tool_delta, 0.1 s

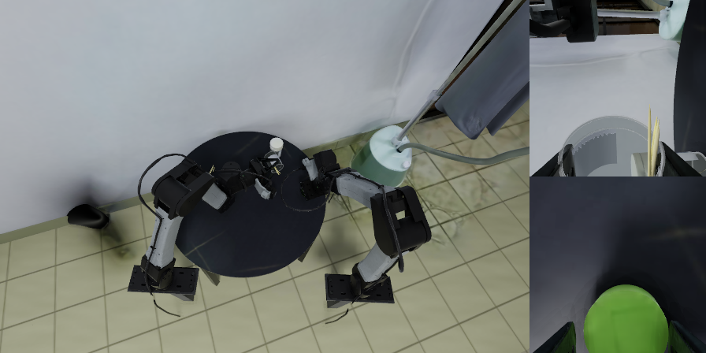R 185 927 486, -23 91 34, 90 7 43, 54. L 56 856 541, 86 5 51, -4 100 -2, 48. Camera 962, 2 87 50, 100 -2 0

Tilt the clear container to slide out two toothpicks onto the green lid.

R536456479521515510490 L500500500500500500495
